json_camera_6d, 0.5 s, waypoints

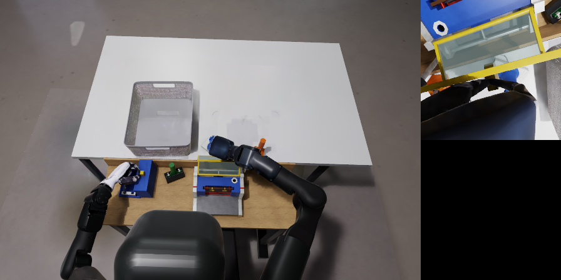R 37 61 1125, 4 30 95, -94 -31 14, 0, tips -17 104 162, -18 124 174, -22 93 113, -40 97 114, -58 100 109. L -291 141 1165, 72 29 63, -7 -88 48, 0, tips -11 117 153, -11 146 160, 3 107 105, 22 112 108, 41 115 108. Camera 1141, 2 -48 -88
{"right": {"position": [0.037, 0.061, 1.125], "rotation": [-0.335, 0.904, -0.266, -0.941, -0.309, 0.139], "gripper": 0.000, "thumb": [-0.017, 0.104, 0.162], "index": [-0.018, 0.124, 0.174], "middle": [-0.022, 0.093, 0.113], "ring": [-0.040, 0.097, 0.114], "little": [-0.058, 0.100, 0.109]}, "left": {"position": [-0.291, 0.141, 1.165], "rotation": [-0.689, 0.389, 0.611, -0.071, -0.876, 0.478], "gripper": 0.000, "thumb": [-0.011, 0.117, 0.153], "index": [-0.011, 0.146, 0.160], "middle": [0.003, 0.107, 0.105], "ring": [0.022, 0.112, 0.108], "little": [0.041, 0.115, 0.108]}}

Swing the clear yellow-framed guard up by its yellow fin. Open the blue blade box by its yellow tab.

{"right": {"position": [0.038, 0.053, 1.139], "rotation": [-0.352, 0.885, -0.306, -0.935, -0.319, 0.153], "gripper": 0.000, "thumb": [-0.017, 0.103, 0.162], "index": [-0.018, 0.125, 0.174], "middle": [-0.022, 0.093, 0.113], "ring": [-0.040, 0.097, 0.114], "little": [-0.058, 0.100, 0.109]}, "left": {"position": [-0.278, 0.142, 1.166], "rotation": [-0.690, 0.384, 0.614, -0.064, -0.877, 0.476], "gripper": 0.000, "thumb": [-0.011, 0.117, 0.153], "index": [-0.011, 0.145, 0.160], "middle": [0.003, 0.107, 0.105], "ring": [0.022, 0.112, 0.108], "little": [0.041, 0.115, 0.108]}}
